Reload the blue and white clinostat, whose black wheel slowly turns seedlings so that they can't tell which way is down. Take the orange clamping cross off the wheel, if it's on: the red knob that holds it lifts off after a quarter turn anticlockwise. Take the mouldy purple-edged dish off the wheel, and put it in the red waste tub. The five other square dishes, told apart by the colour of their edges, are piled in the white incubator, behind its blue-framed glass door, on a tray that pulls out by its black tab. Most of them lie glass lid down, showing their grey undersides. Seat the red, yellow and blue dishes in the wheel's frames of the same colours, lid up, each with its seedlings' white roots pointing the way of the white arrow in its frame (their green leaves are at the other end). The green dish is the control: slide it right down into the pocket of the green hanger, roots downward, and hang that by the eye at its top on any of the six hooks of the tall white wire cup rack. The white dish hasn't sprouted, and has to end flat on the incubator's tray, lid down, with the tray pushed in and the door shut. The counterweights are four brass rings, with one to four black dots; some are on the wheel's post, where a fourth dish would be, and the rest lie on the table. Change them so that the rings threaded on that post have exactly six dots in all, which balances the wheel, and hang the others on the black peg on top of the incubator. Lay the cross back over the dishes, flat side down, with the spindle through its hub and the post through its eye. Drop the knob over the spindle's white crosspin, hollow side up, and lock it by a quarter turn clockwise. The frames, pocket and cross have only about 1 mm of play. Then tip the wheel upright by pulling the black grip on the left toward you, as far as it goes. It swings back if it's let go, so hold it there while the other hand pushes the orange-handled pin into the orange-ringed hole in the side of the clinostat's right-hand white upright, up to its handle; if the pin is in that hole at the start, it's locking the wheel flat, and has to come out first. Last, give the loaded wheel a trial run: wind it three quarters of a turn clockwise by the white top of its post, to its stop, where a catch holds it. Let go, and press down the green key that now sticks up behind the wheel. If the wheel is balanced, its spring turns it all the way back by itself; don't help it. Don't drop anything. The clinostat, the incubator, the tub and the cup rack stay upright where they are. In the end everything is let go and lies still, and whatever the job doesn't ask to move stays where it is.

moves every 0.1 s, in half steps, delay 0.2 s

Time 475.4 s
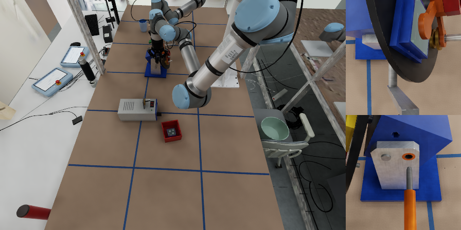C556 R463724585496589455400500507014 L474703500499600500600501493030

L526512499
L524512499
L524512499
L522512499
L522512499
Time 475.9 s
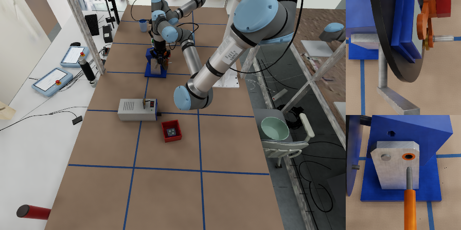C556 R463724585496589455400500507014 L477705500499600500600501493030

L520512499
L518510501
L516510501
L516508501
L514508501
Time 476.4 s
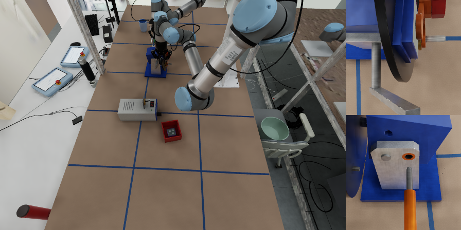C556 R463724585496589455400500507014 L479706500499600500600501493030

L514508501
L514508501
L514508501
L514508501
L512508501
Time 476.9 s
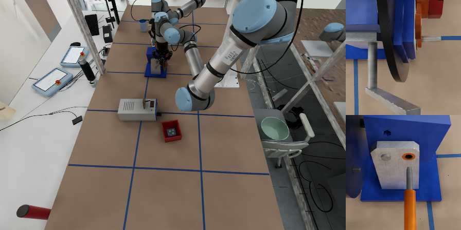C556 R463724585496589455400500507014 L481707500499600500600501493030

L512508501
L512508501
L512508501
L512508499
L512508499
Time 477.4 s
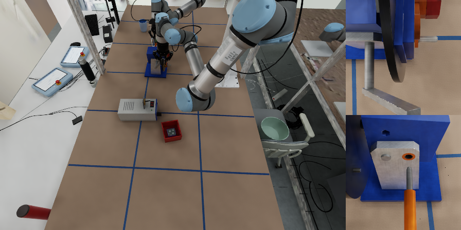C556 R463724585496589455400500507014 L482707500499600500600501493030

L512506499
L510506502
L508504502
L508504502
L506504502
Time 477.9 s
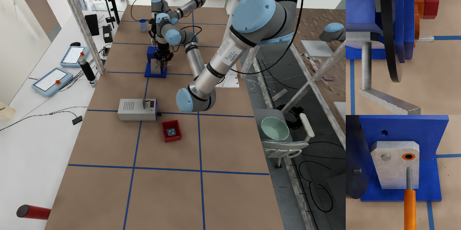C556 R463724585496589455400500507014 L482708500499600500600501493030

L506504502
L506502502
L506502502
hold
hold
hold
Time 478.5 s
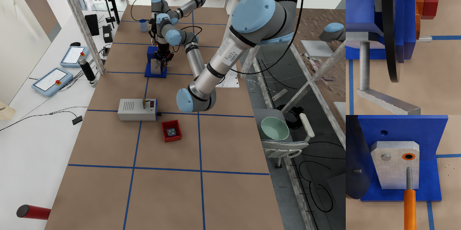C556 R463724585496589455400500508014 L483708500499600500600501493031

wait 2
R500500494
R500500490
R499500486
R499500486
R499500486
R499500488
R499500488
R499500488
R500502490
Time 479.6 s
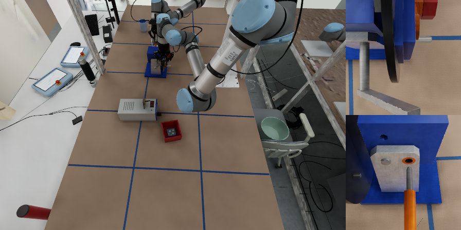C556 R463724583496589455400500507014 L483708500499600500600501493031

R500502490
R500502490
R500502492
R500502492
R500500490
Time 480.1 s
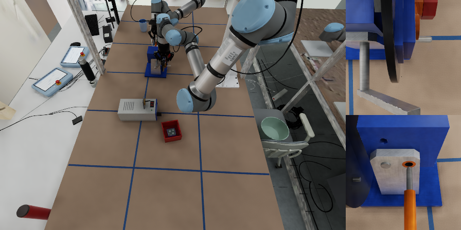C556 R463724582496589455400500507014 L483708500499600500600501493031

R500500492
R500500490
R500502490
R500502492
R500502492
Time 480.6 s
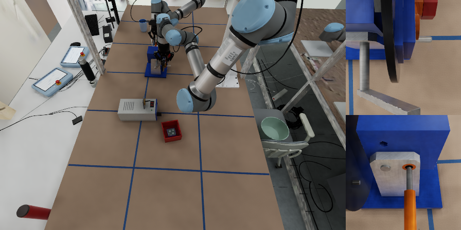C556 R463724581496589455400500507014 L483708500499600500600501493031

R500502492
R500502492
R500502494
R500502496
hold
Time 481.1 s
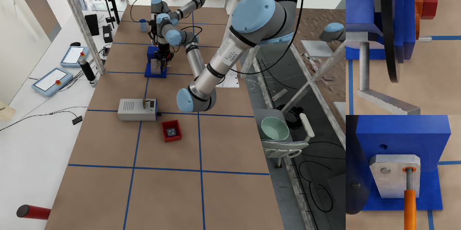C556 R463724580496589455400500507014 L483708500499600500600501493031

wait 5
R500498494
R500498490
R499498484
R499498482
R499500486
R499500486
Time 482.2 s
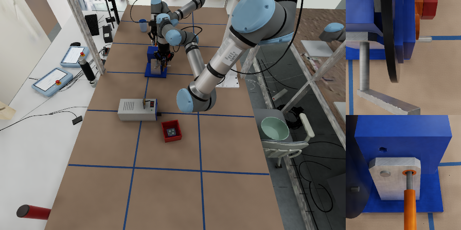C556 R462724578496589455400500508014 L483708500499600500600501493031

R497500486
R497500486
R499500486
R499498488
R500498490
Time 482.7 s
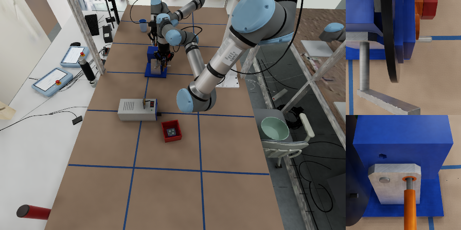C556 R462724576496589455400500507014 L483708500499600500600501493031

R500498490
R500498492
R500500492
R500500492
R500500492
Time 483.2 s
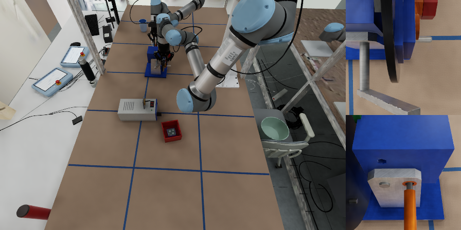C556 R462724574496589455400500508014 L483708500499600500600501493031

R500500494
R500498494
R500498494
R500498492
R500500494
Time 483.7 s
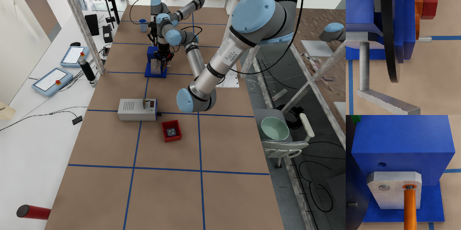C556 R462724574496589455400500508014 L483708500499600500600501493031

R498500494
R498500494
R500500492
R500500494
R500500496
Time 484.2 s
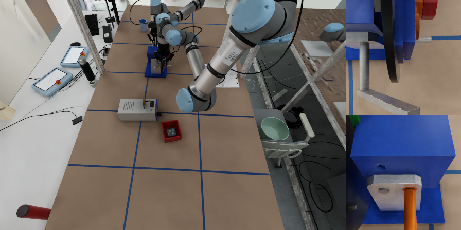C556 R462724573496589455400500508014 L483708500499600500600501493031

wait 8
R500498496
R500498496
hold
R500498496
R500498496
R500498496
R500498498 L498498500
R500500500 L494494500
R500500500500500500520 L490490500
R500500498500500500520 L486488501
R500488504500500500520 L484480501500500498508
R500478510500500500520 L484476501500498500508
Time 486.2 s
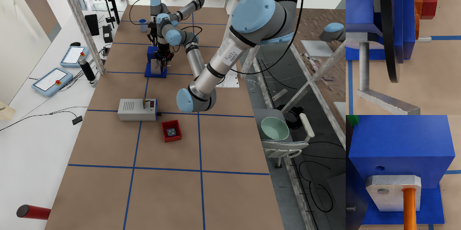C556 R462724572496589455400500508014 L483708500500600500600500492030

R501468514500500500511 L486472499498498500508
R501458520 L488468499498498500508
R501456524 L490464498
R501454526 L492462498
R501464520 L492466498
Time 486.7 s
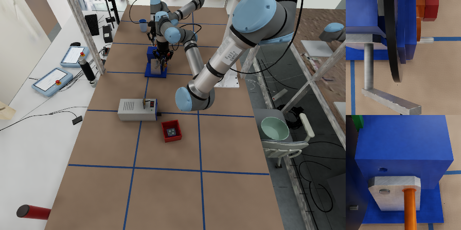C556 R462721574497589455400500508034 L482705500501600500600499493038

R499474514 L494472498
R498484510 L494478500
R498490506 L494482500
R498494506 L494484500
R498496504 L494486498
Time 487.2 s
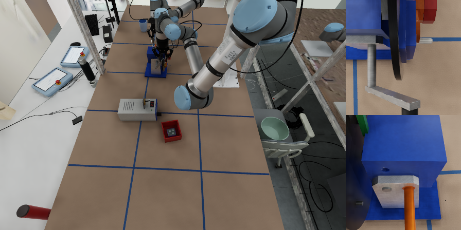C556 R462717576497589456400500508034 L482701500501600500600499493038

R500496504 L494486498
L494486498
L494486498
L494486498
L494486498
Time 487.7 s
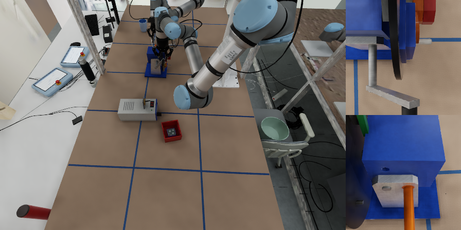C556 R462716576496589455400500508034 L482700500501600500600499493038

L494486498
L494488498
L494490498
L494492500
L494492500
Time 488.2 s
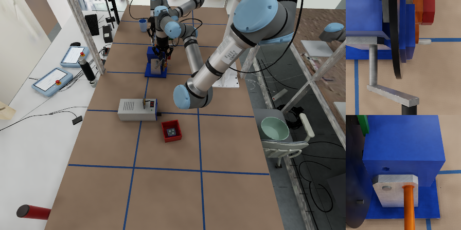C556 R462716576496589455400500508034 L482698500501600500600499493038

L494494500
L496496498
hold
hold
hold
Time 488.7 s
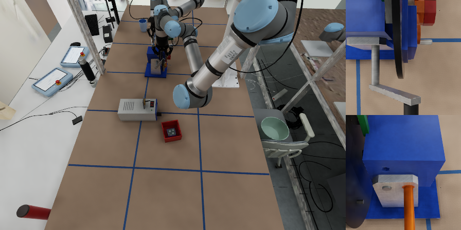C556 R462716576496589455400500508034 L481697500500600500600500493038

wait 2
R512500497
R546490496496506498500
R594476494492512496500
R650454496488520495500
R698426496484528493500
R732396498480534491500
R686410500484528493500
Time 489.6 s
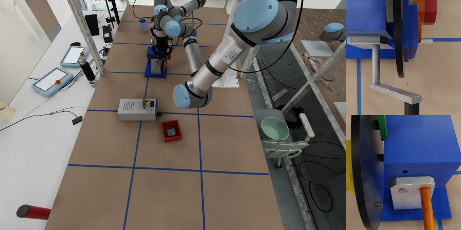C556 R475713576495588453401502514034 L481698500500600500600500493038

R690390504482528491500
R680380506480528489500
R671374509480526489500
R640390508482522491500
R596420506488514493500
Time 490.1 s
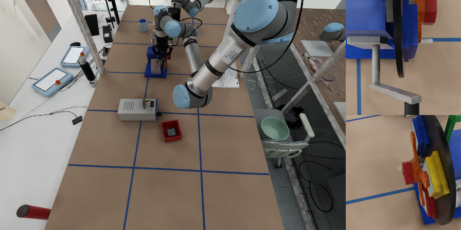C556 R504698576491583445405509528034 L481698500500600500600500493038

R558450504492508496500
R530472503496504498500
R514484501
R506492502
R504494502
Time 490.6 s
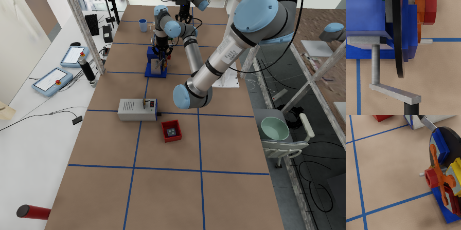C556 R516688576490581442407513534034 L481698500500600500600500493038

hold
hold
hold
hold
hold
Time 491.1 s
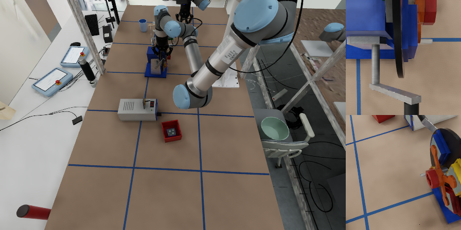C556 R517687577490580441407513534034 L481698500500600500600500493038

R494506496500502500500
R486520489500510498500
R469540477500520498500
R452564462500532498500
R436588447500546498500
R425608431498556500500
R420624417496568500500
R422634405492576500500
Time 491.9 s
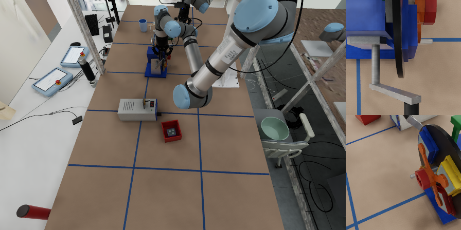C556 R510696572482581444413514548034 L481698500500600500600500493038

R428640397486582503500
R439640390480584503500
R455634388474586505500
R473624387470584507500
R491612390466582509500
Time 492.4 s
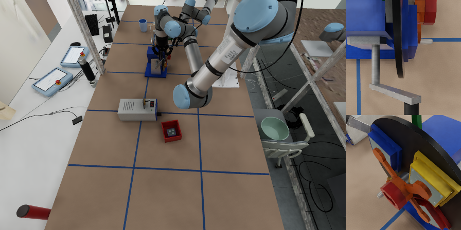C556 R499716557460577451439517577034 L481698500500600500600500493038

R508596396464578510500
R522582405462570512500
R532566415462562512500
R537552428466552511500
R536538442470542509500
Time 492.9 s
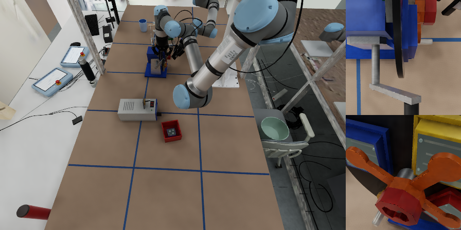C556 R499732542437567460473530592034 L481698500500600500600500493038

R530526459478530507500
R521514473486520505500
R513508483492510502500
R508504492496506500500
R504502494
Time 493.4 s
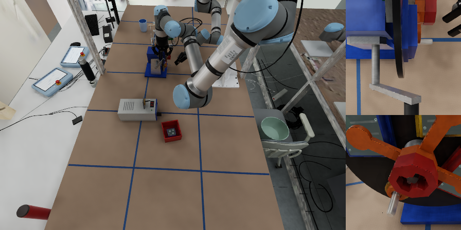C556 R503736535428559464488541591034 L481698500500600500600500493038

R502502496
hold
hold
hold
hold
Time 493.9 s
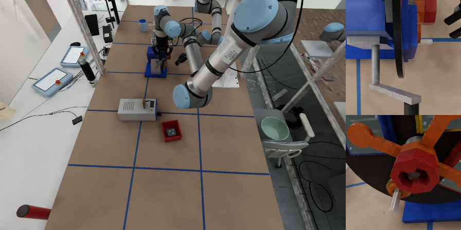C556 R504737534428559464489541590034 L481698500500600500600500493038

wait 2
R490506496500500500466
R480510493500500500466
R472514489500500500466
R463516488
R461518488500500502481
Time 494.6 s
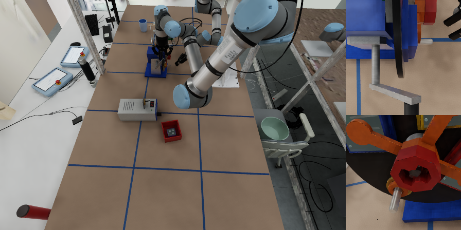C556 R503738533428559465490541590019 L481698500500600500600500493038

R461518486
R458514490
R454508494
R454502496
R464492490
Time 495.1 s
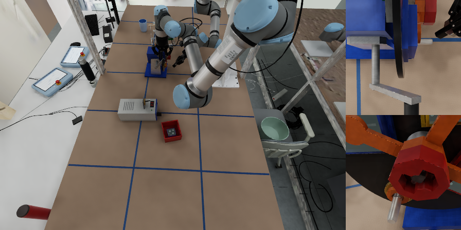C556 R497740531427559465489541591000 L481698500500600500600500493038

R473484479
R483478471
R489480474
R491476474
R493472474
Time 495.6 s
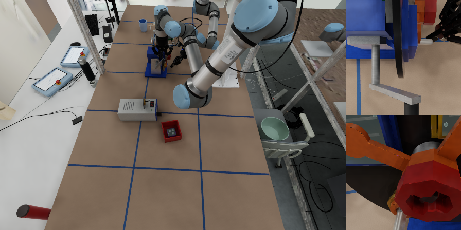C556 R493739529427559465489541590000 L481698500500600500600500493038

R493466472
R493468474
R493464476
R495460480
R495456480
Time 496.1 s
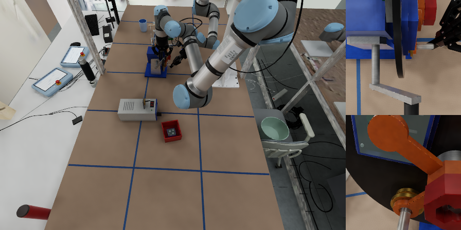C556 R492735525427559465489541591000 L481698500500600500600500493038

R495458484
R495456486
R494454490
R494450492
R494458494
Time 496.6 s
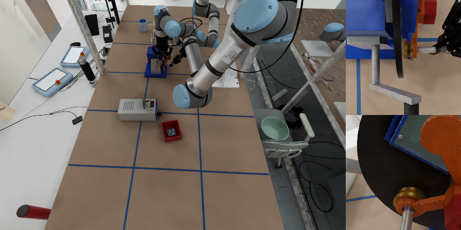C556 R492730522427559465489541591000 L481698500500600500600500493038

R496456498
R496456500
R496452504
R496450508
R497450512
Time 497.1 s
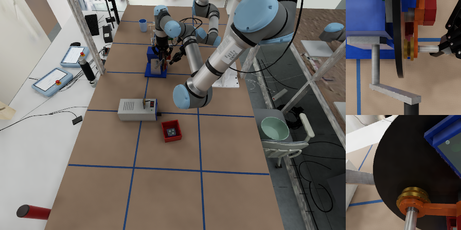C556 R492724522427559465489541591000 L481698500500600500600500493038

R497454516
R497454520
R497456522
R497460522
R497462526
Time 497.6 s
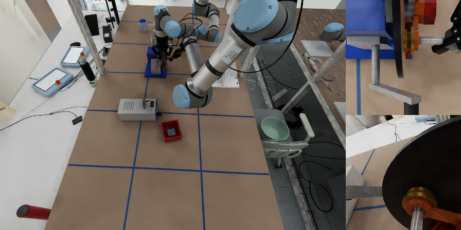C556 R492717523427559465489541590000 L481698500500600500600500493038

R497462528
R497466530
R497468534
R498470538
R500472542
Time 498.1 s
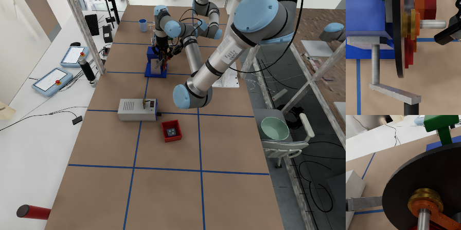C556 R491712527427559465489541590000 L481698500500600500600500493038

R500474540
R500478544
R500480546
R500482548
R500484544
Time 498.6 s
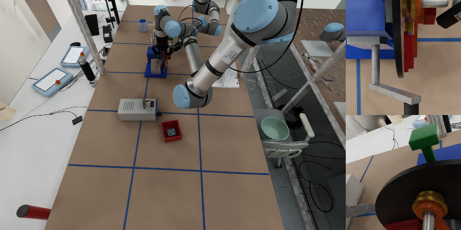C556 R492708533427559465489541590000 L481698500500600500600500493038

R500488546
R500492546
R500494548
R500496542
R502500542
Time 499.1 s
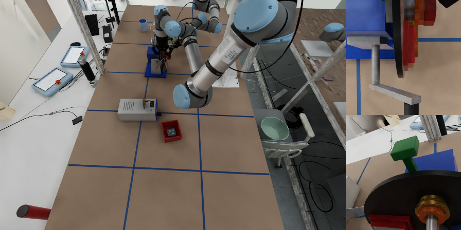C556 R492707539427559465489541591000 L481698500500600500600500493038

R502502542
R502504546
R502508546
R502512548
R502512544
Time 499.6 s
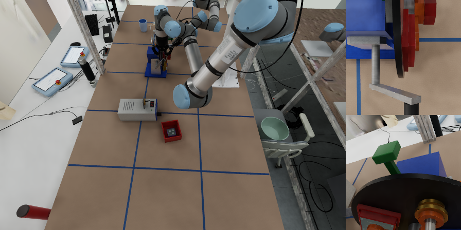C556 R493707545427559465489541591000 L481698500500600500600500493038

R502518542
R502520542
R502524540
R501520532
R501528528
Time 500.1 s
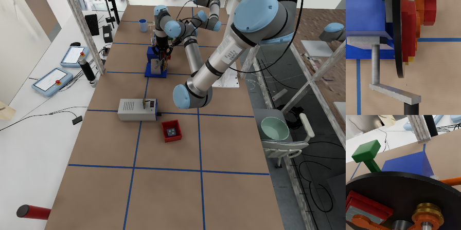C556 R493710551427559464489541590000 L481698500500600500600500493038

R501532524
R501538522
R503542520
R503534516
R503536512
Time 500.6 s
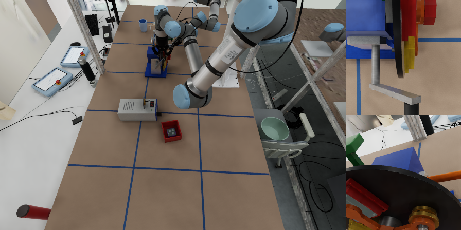C556 R493715555427559464489541590000 L481698500500600500600500493038

R502538510
R502542508
R502544508
R502546504
R502548500
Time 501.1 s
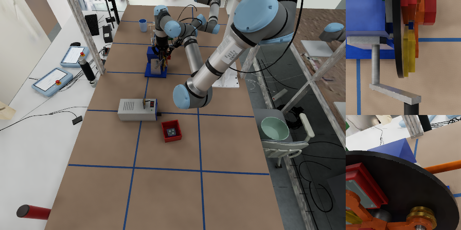C556 R494720556427559465489541590000 L481698500500600500600500493038

R502548496
R502540494
R502540490
R501538486
R499540482
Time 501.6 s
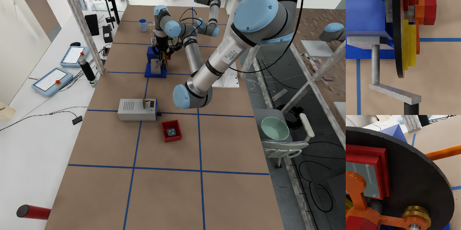C556 R494727556427559465489541591000 L481698500500600500600500493038

R499534484
R499530484
R499528484
R499526482
R499524482
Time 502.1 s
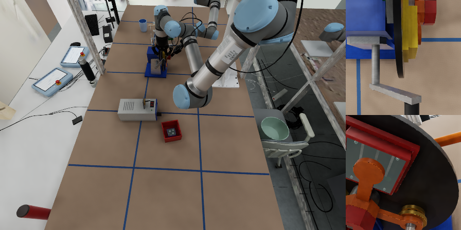C556 R494733554427559465489541591000 L481698500500600500600500493038

R499516486
R502510490
R502506494
R502502496
R502494502
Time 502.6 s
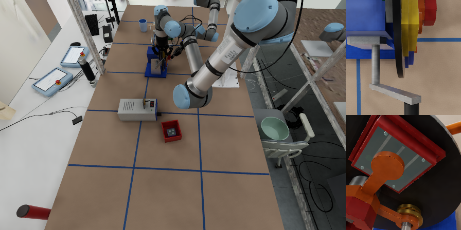C556 R494735552427559465489541591000 L481698500500600500600500493038

R500488508
R510486510
R520484509
R526488509
R530490505
R530490505
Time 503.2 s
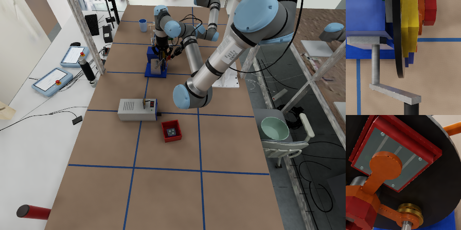C556 R495734553427559465489541591000 L481698500500600500600500493038

R530492503
R522494503
R524488505498500500530
R528484509498500500530
R533478513500500500530
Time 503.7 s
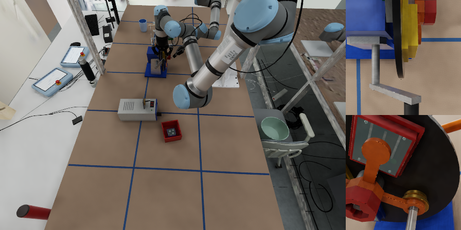C556 R499733553427559465489541590000 L481698500500600500600500493038

R537474514500500500529
R533476515500500500514
R524482511
R516488507
R508492506
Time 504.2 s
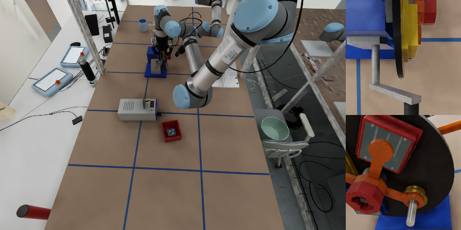C556 R504730555427559464489541590030 L481698500500600500600500493038

R504496504
hold
hold
hold
hold
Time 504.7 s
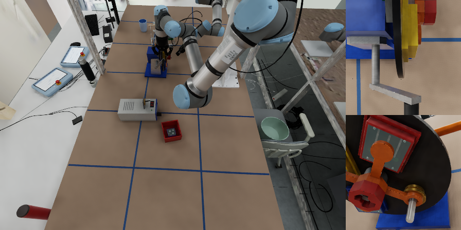C556 R505729555427559464489542590029 L481698500500600500600500493038

hold
L491490520
L473464571
L454426634
L440384687
L441358707
L457382664
L469398629
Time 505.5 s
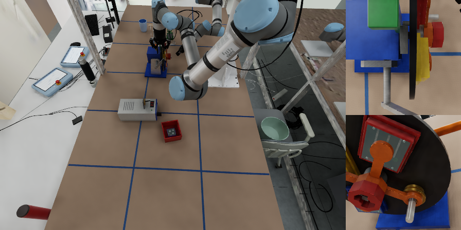C556 R505729555427559464489542590029 L475689517500600500600500493038

L483432581
L490458546
L495476524
L499488512
L500496504
